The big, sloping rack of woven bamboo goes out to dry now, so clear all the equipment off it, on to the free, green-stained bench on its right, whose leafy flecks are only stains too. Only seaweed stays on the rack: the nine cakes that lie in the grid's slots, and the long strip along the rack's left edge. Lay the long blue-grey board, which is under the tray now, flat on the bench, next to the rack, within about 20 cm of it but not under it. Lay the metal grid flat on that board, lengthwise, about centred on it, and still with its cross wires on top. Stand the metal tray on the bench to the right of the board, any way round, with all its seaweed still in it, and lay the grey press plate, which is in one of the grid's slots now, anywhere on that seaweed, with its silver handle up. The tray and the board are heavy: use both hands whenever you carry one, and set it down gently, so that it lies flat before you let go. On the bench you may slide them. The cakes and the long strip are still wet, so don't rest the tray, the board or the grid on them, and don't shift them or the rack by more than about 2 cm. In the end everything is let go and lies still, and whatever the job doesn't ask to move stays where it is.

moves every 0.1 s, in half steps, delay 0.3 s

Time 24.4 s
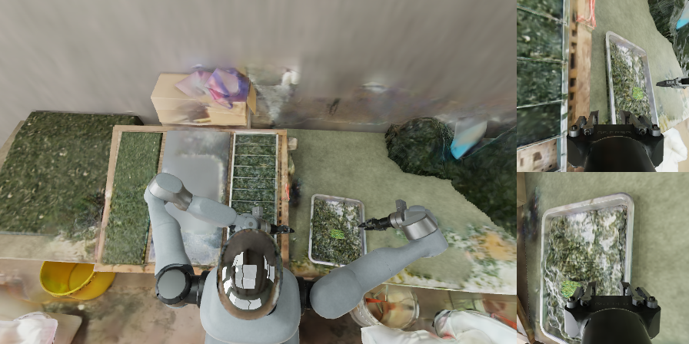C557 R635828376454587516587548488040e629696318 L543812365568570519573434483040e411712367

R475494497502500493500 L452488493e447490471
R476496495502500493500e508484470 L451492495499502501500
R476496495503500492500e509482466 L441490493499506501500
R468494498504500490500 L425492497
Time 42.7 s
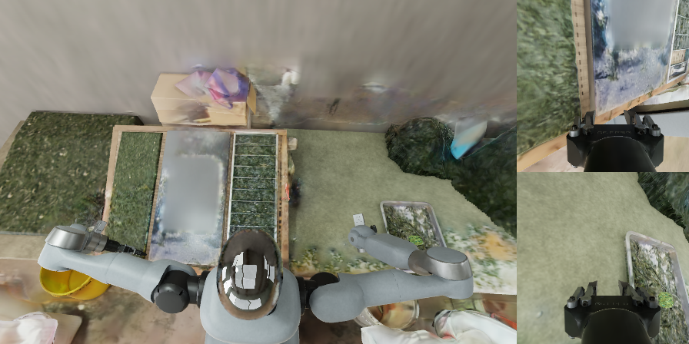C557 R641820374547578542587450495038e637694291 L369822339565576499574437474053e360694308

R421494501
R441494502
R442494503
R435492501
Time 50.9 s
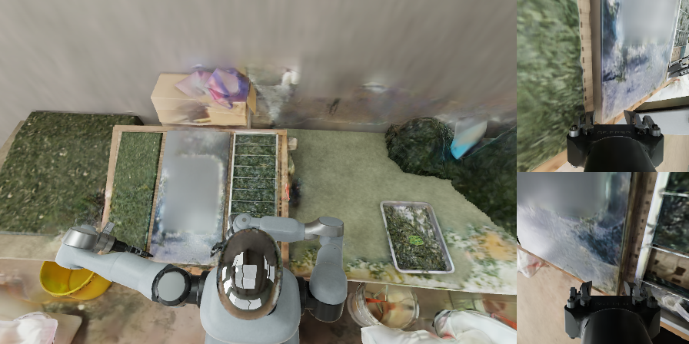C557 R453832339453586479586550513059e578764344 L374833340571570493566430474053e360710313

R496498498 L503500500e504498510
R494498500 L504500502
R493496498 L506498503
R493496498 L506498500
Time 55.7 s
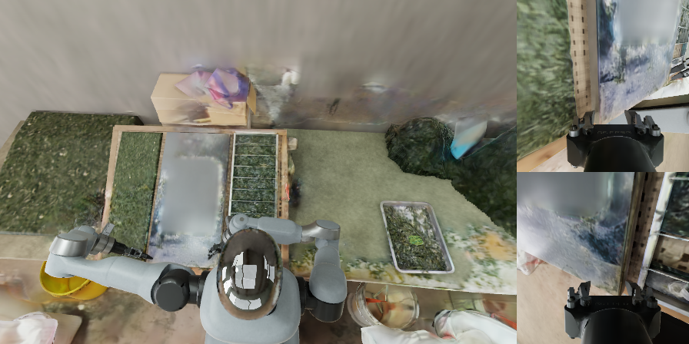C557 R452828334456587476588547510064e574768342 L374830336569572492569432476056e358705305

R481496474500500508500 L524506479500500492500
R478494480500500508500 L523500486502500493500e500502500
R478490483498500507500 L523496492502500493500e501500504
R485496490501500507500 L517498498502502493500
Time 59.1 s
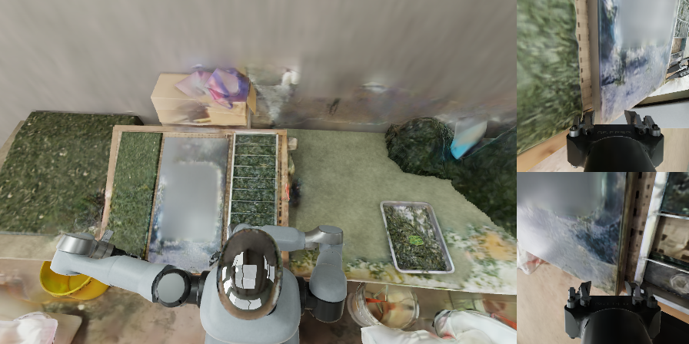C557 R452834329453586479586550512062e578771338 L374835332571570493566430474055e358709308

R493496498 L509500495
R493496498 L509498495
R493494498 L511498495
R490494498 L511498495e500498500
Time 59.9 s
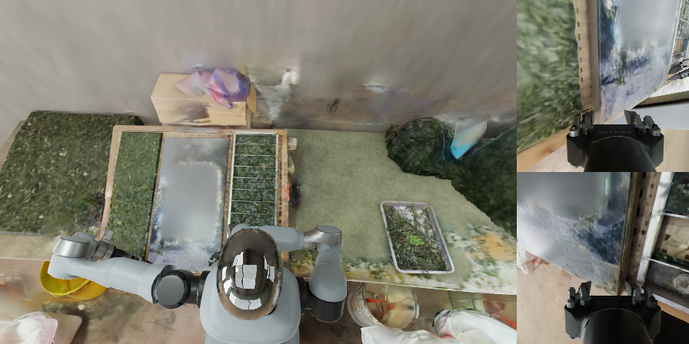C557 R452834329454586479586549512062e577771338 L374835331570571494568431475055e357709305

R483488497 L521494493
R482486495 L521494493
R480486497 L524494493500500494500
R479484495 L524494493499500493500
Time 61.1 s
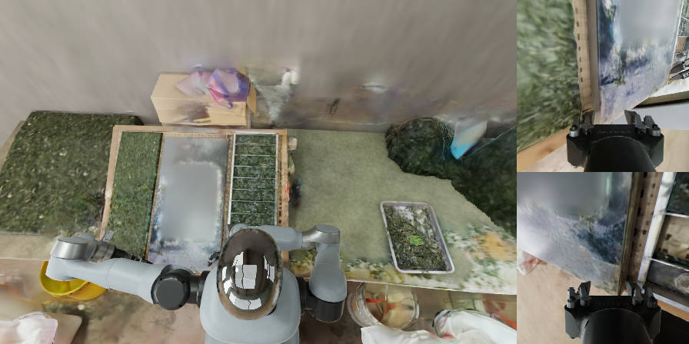C557 R451834329455587479587548512064e575772339 L374835331569572494569432474056e357708304

R480484497 L524494493499500493500
R480484497 L524494493499500493500
R480484497 L524494493499500493500
R480484497 L524494493499500493500
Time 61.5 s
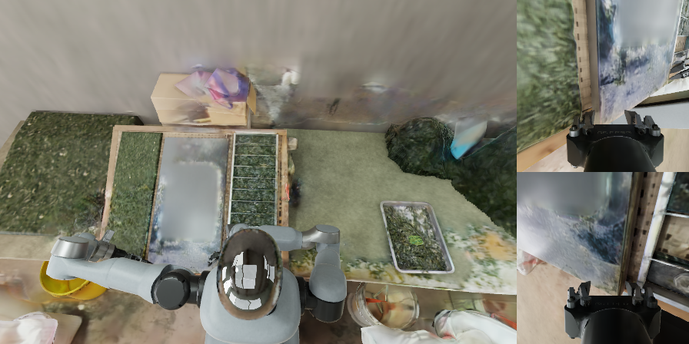C557 R451834329455587479587548512064e575772339 L374835331569572493569432474056e357708304

R480484497 L524494493499500493500
R479482495 L524492493499500493500
R480478494 L524492493499500493500
R480476494497498506500 L524490493499500493500
R479476495497498506500 L524490493499500493500
R477476494498500507500 L523490492499500493500
R479474492498500507500 L523490492499500493500
R479476490498500507500 L524492488499500493500
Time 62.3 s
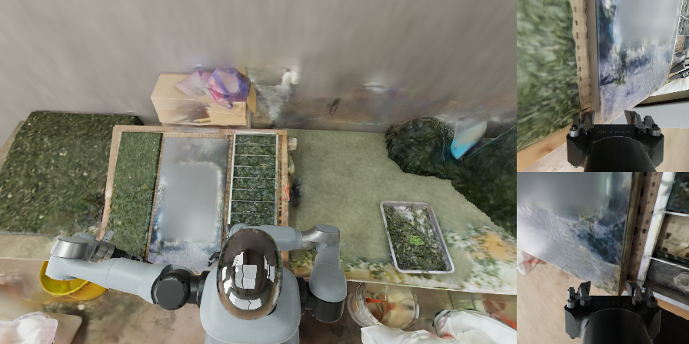C557 R452834328456587478587547512064e575771339 L374835331569572493568432474056e357707304

R478480485498500507500 L523494484499500493500
R478484477500500508500 L522498476499500493500
R478488468500500508500 L522500468497500494500
R480488464498500507500 L523502464497500494500e501494504
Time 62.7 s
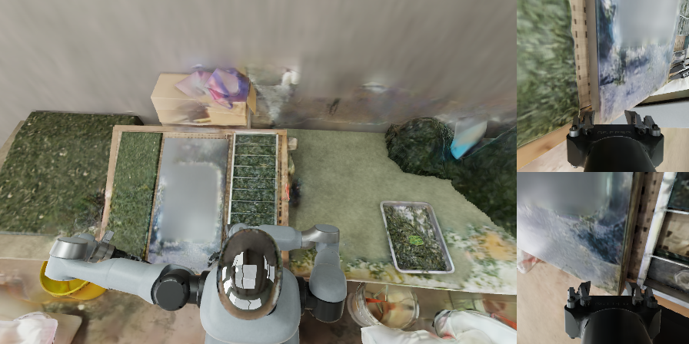C557 R452834327456587477588547511064e574771339 L374834330569572493568432474056e357707303

R480490464498500507500 L523502464499500493500
R479490467500500506500 L525500468499500493500
R479490467498498507500 L525500468499500493500
R480490464498498507500 L523500467499500493500
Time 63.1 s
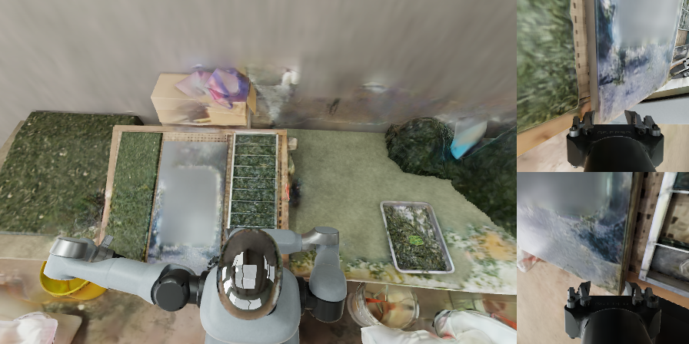C557 R451835323456587478587547511064e574773338 L374836325569572493569432475056e357706304

R478490466498500507500 L522500468499500493500
R478490468498500507500 L523500472499500493500
R481488477498498507500 L523498481499500493500
R488494487501498507500 L519500490499500493500
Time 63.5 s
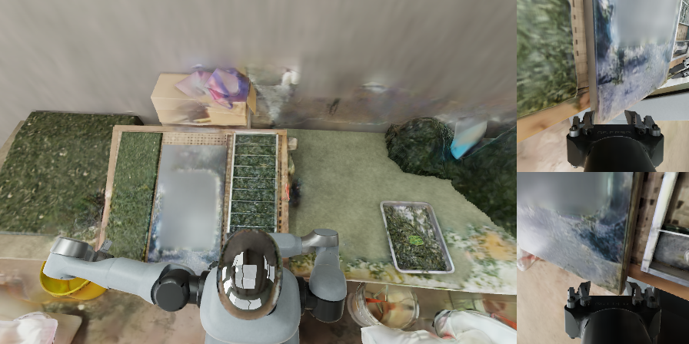C557 R451836318456587478587547511064e574775336 L374837319569572493569432475056e357705304

R492502491501500507500 L513504493502500493500
R493502490 L511504495502498493500
R499504493 L509504495
R502506496e507510485 L504502496
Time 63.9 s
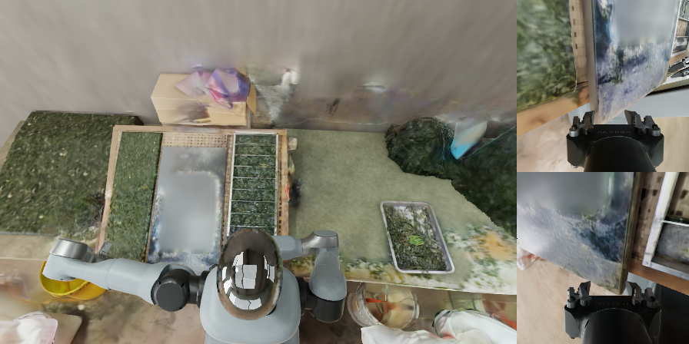C557 R451837316455587479587548512064e575775335 L374838318569572492568432474056e357706302

R504508496e507510485 L502502496
R504504499 L500502497
R506500503 L497500497
R506496503 L494498500
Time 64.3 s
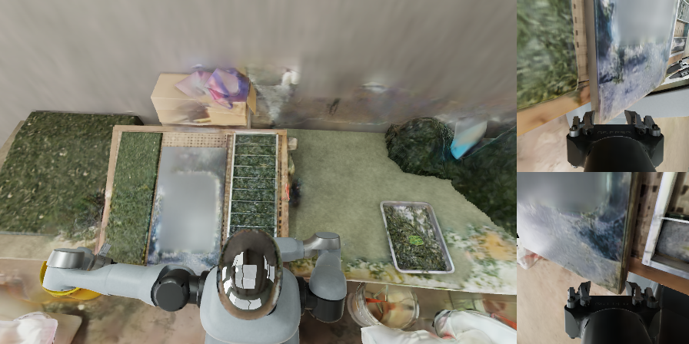C557 R451838315453586479586550512063e577776333 L373839317571570493567430474056e356710296

R506494500 L492498500
R506496500 L492498500
R503498503 L494500500
L499500499
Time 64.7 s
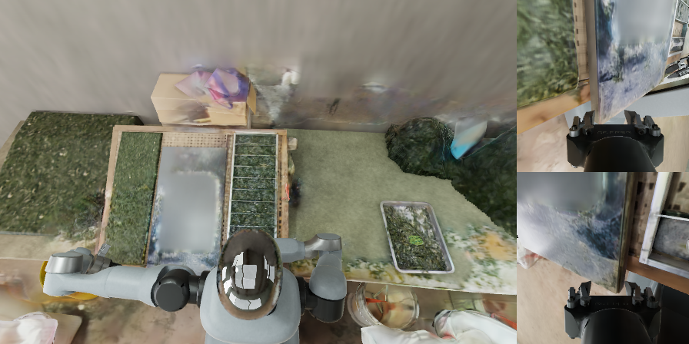C557 R452838314453585478586550512062e578777332 L373838317572569493566429474055e356712294

Le501496504
hold
hold
hold
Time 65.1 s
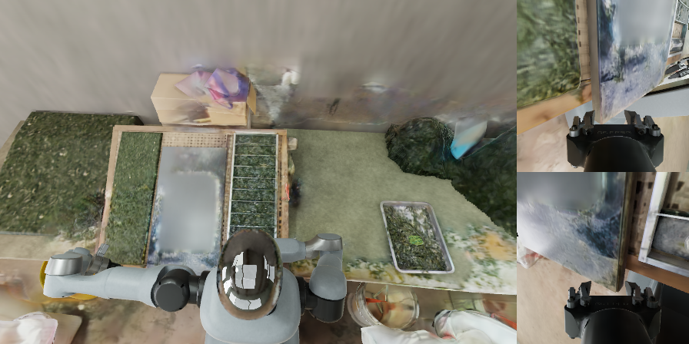C557 R452838314453585478586550512062e578776332 L372838317572569493566429474055e355713293

hold
hold
hold
hold
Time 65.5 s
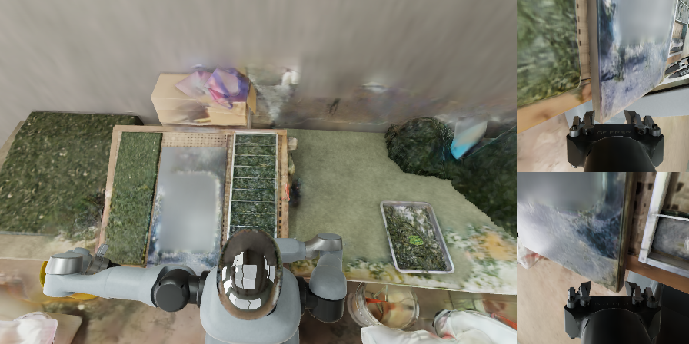C557 R452837314453585478585551512062e578776332 L372838317572569493566429474055e355712293

hold
R507474499 L489476500
R513448496 L476452495
R511430512506502503514 L476468481494490500506
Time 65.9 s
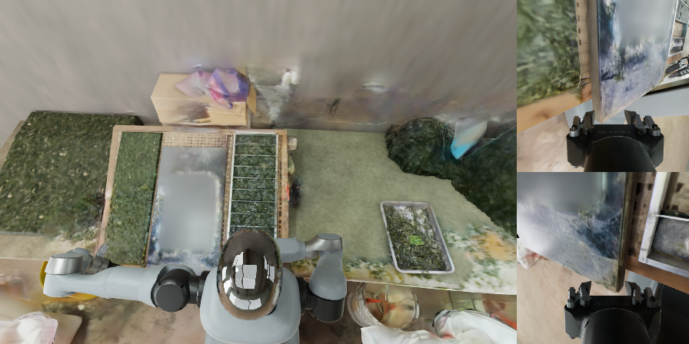C557 R452837314453585478585551512062e578776332 L372838316572569493566429474055e356711295

R512428524510506504500 L491494473493476496506
R512444524510506504496 L498504477496476496500
R508458537514510506494 L497508489497474497506
R507468557521516508495 L502512493497468494505
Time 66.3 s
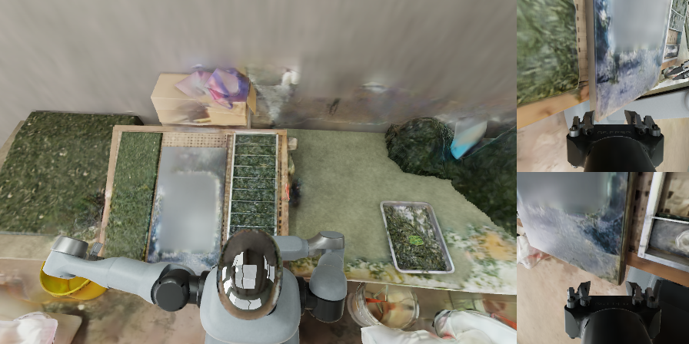C557 R455828316452586481586550511069e580774334 L369832317573569498567429478057e357705304

R505478543517512506500 L503512486496476496500
R505480540515512507500 L503514486496476496506
R504476557520516509500e523488500 L503514494499468496506
R505482540514512506500e515488505 L503514486499476496500
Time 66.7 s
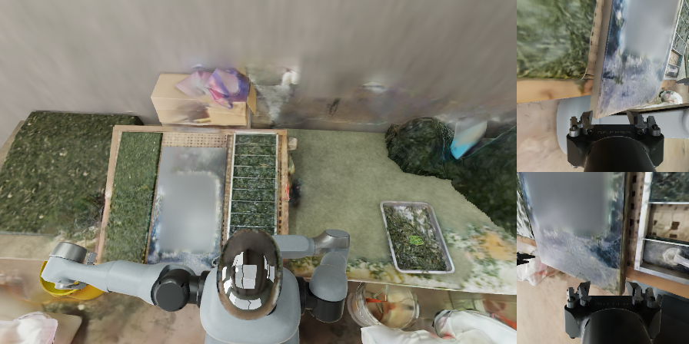C557 R457820325448585495585552510066e585771334 L369834315574566511567426493064e356708300

R503482541515510505506 L505514479496478496506
R504478557521516508506 L503514492497470494505
R503484541514512506505 L505514485496478496500
R502486537514510506500 L507514482494476494506
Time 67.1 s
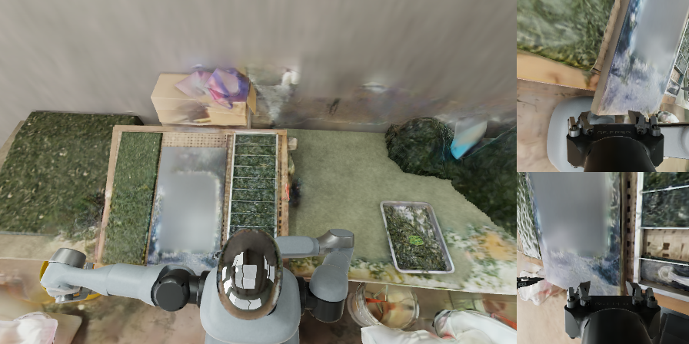C557 R458816335445583510583555508066e588770334 L370836314573564524565424505070e356710296

R500482555521514508500 L504514493497468494505
R502488540514512506500 L506514483497476494500
R501490538513512505500 L514508483497478491500
R499486557520514506500 L514502497500470492500
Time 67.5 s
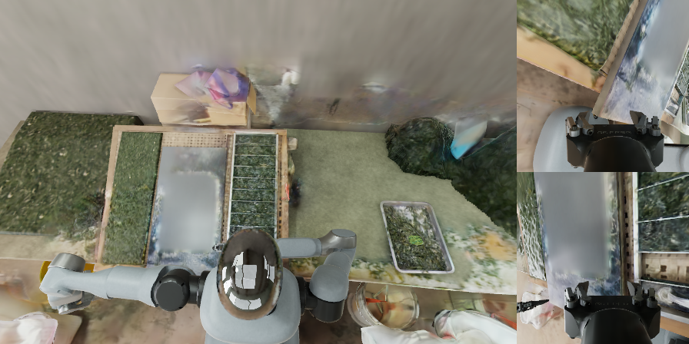C557 R458812346443578526581558508071e590769334 L370838315569562537561423518076e355712293

R498492541514510506500e498516483 L516502490500478492500
R498494541514512506505e496522479 L524502485499478490505
R497488558518516507505 L524496499502470487505
R496492545514512506500 L526498492500478489500
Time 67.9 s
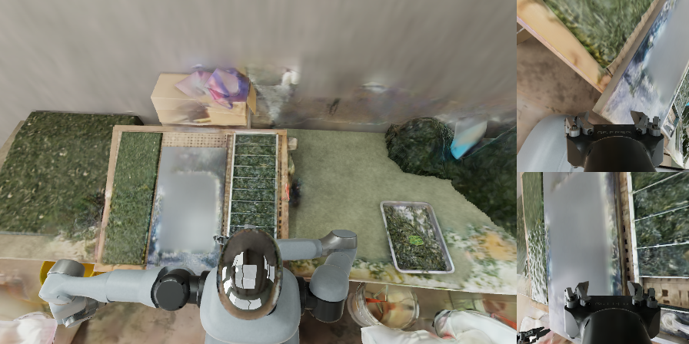C557 R459809357443571541580560507071e591769333 L372840314564559549552420529077e355714289

R493492545514512506500 L526498489500478489500
R493490556518514507500 L523496500502472487500
R495494544514510506500 L524496493500478489500
R496496545514512503500e483522483 L524496496502478490500
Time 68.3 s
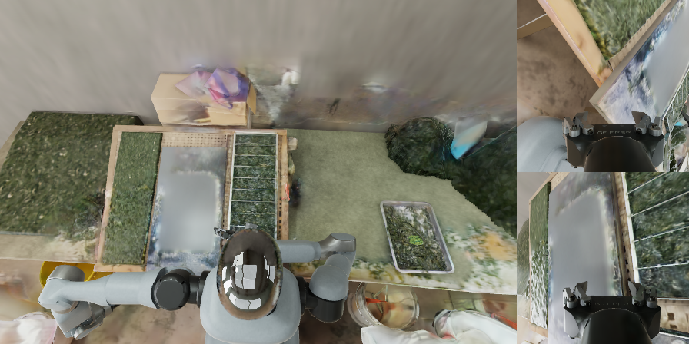C557 R459807367445563554578562507075e590772330 L375839313559555560541416536082e355716285

R493490559520516506500e475528480 L523494500503472489500e504502455
R492496547513512507500 L526496495500476489500e504502452
R493498545513510505500 L521496496502476490500
R493492554517512506500 L518494505503476492500
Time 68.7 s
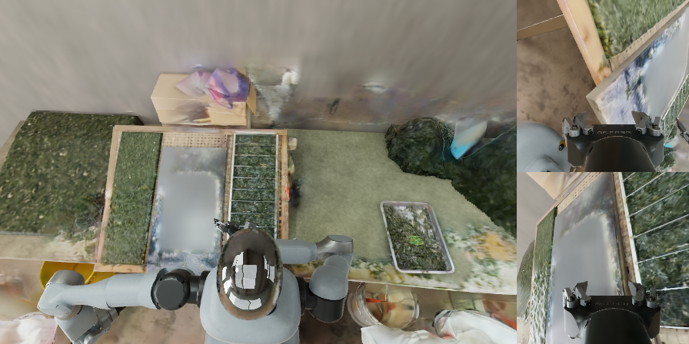C557 R458804379448553567576565508075e587774329 L379839314551550570529413541082e355717281

R492494549514512506500 L523496498502478490500
R494502525508508503500e483516488 L514498497500488494500
R494498520507506502500e485516487 L510498499500488494505e508498459
R494500523507506504500 L508498500500488494505e510498449
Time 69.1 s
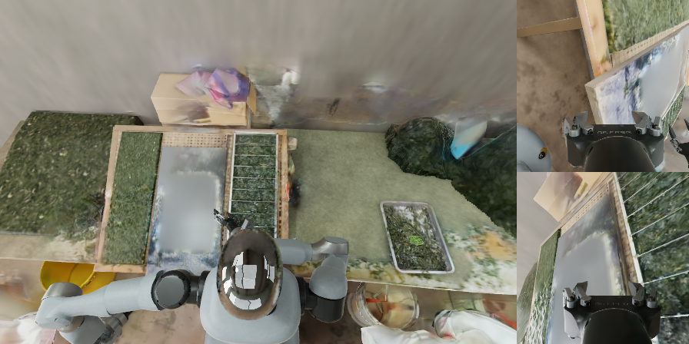C557 R458802390452543576574567508075e583777328 L383838313541546578516412544082e356718273

R494496525507506504500 L510496499502488493500
R495500518506504503500 L507496502502490496500
R495496515506504503500 L506498500500492497500
R497498511 L506498500501494499500e509498466
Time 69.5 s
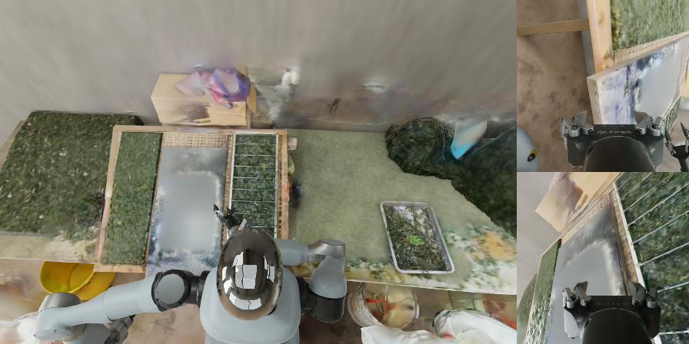C557 R457802395455538581573568508075e580779327 L385838313536545582508411545085e358718266

R494498508503502500500 L504500499501494499500e511498459
R496498510504502502500e490512487 L501498499500494497500
R496498510e490514484 L503498500500496497500
R497502508501502501500 L503498500500494497500
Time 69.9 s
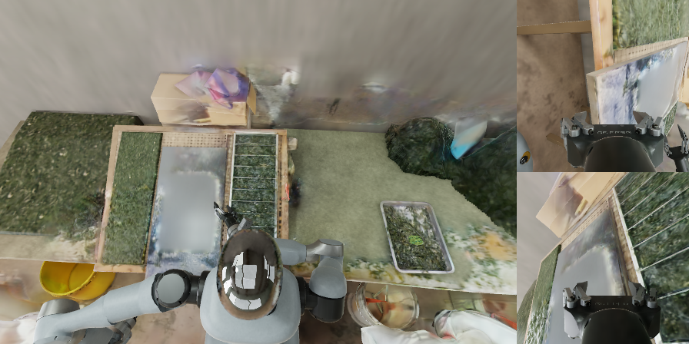C557 R457802398457535583572568508075e579780327 L386837314533544584505411545086e359718262

R496498504 Le511500471
R494498500 Le509498475
R496498498
R496498498
